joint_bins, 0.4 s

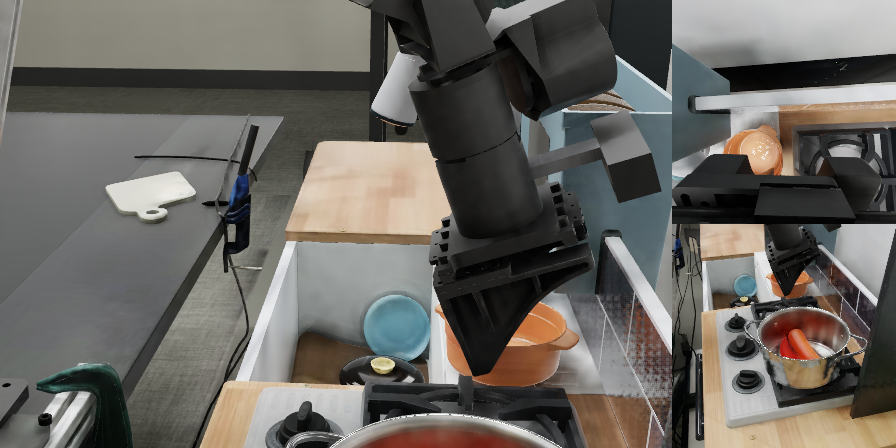R joints 17 105 71 -36 4 21, 355 112 39, 35 3 -93, -8 -99 -6, 31. Camera 291 -455 334, -6 94 -34, 100 6 0

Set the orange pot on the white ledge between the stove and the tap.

127 101 145 86 128 126 255
